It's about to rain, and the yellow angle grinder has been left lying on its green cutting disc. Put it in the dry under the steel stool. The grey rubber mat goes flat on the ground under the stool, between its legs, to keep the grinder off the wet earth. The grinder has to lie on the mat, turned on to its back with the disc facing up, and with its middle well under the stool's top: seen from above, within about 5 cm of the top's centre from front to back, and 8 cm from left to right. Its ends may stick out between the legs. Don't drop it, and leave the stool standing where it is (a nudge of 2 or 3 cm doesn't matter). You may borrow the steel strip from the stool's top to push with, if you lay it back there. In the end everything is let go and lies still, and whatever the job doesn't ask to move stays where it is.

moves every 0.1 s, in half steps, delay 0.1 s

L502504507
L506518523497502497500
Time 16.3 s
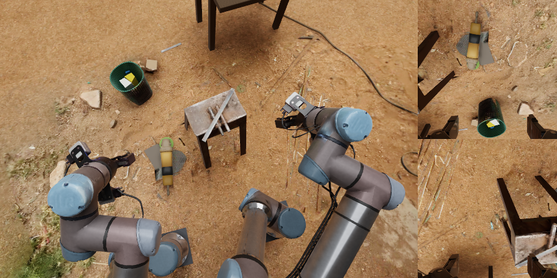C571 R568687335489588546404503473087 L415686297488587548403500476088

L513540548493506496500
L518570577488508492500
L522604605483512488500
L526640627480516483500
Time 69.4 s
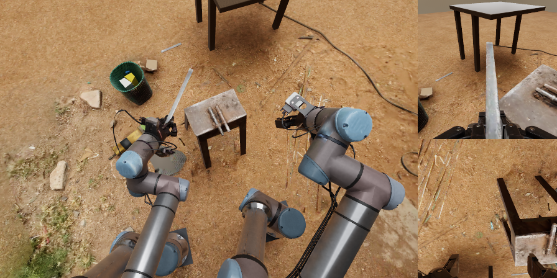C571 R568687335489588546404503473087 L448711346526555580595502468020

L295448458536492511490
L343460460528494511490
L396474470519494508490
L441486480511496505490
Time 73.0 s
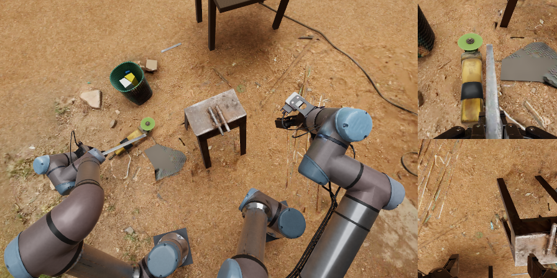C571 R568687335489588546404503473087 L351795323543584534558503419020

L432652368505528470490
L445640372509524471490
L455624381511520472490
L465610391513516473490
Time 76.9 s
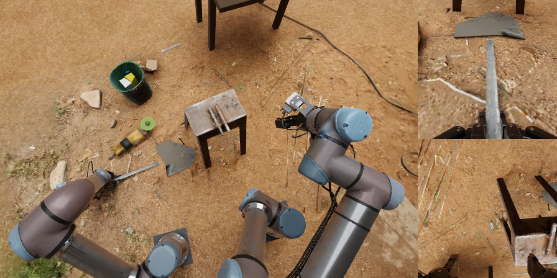C571 R568687335489588546404503473087 L363836301562573529543499410020

L544500522499500504490
L545500522
L545500522
L545500522
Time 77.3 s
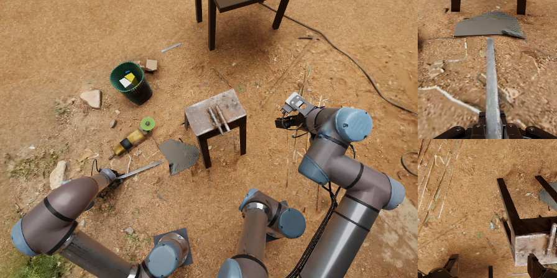C571 R568687335489588546404503473087 L368836303561574529543499410020

L540500519
L540498519
L540498519499500502490
L542498521
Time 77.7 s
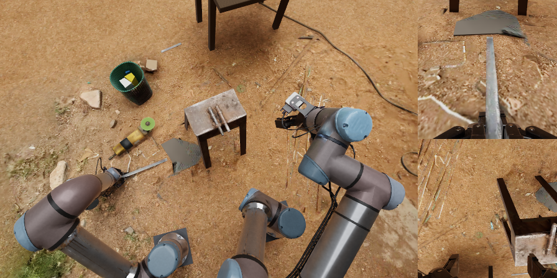C571 R568687335489588546404503473087 L373836305561574529543499410020

L544500522
L545500522499500504490
L545500522
L545500522
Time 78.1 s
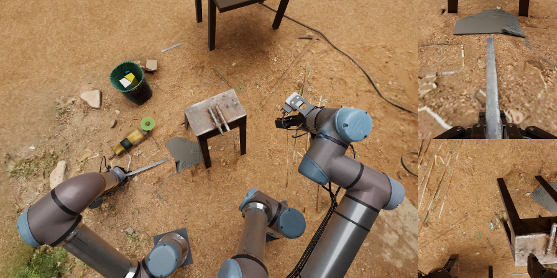C571 R568687335489588546404503473087 L378837308560575528543499410020

L540500521
L538498520
L535498517
L533498516
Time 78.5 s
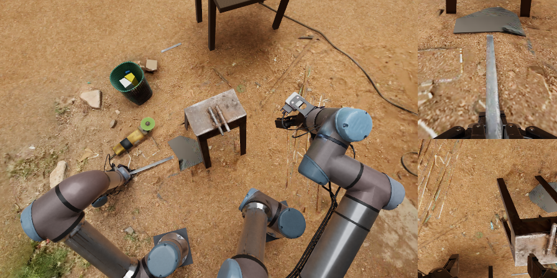C571 R568687335489588546404503473087 L382837310560575528543499410020

L531500516501500502490
L527500513
L526500512
L524500511
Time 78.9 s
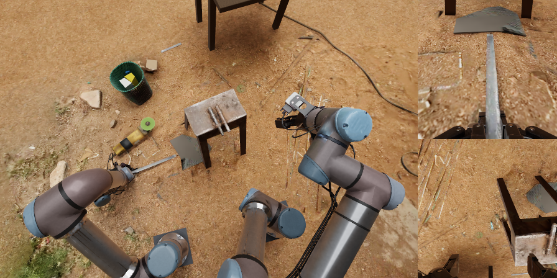C571 R568687335489588546404503473087 L385837312559576528543500410020

L522500509
L520500508
L519500508
L517500507
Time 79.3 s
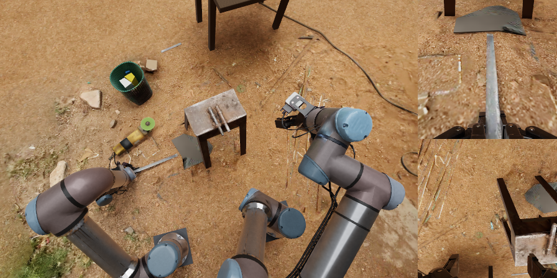C571 R568687335489588546404503473087 L388837313559576528543500410020

L517500507
L515500507
L513500506
L513500506498500501490
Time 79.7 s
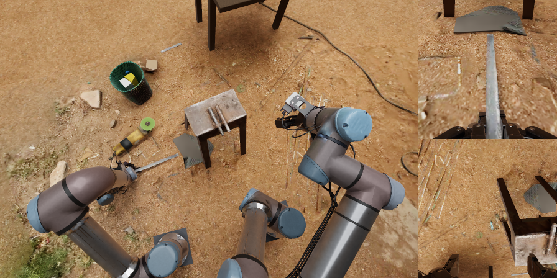C571 R568687335489588546404503473087 L389837313559576528543500410020

L511500505
L511500504
L511500504
L509498505
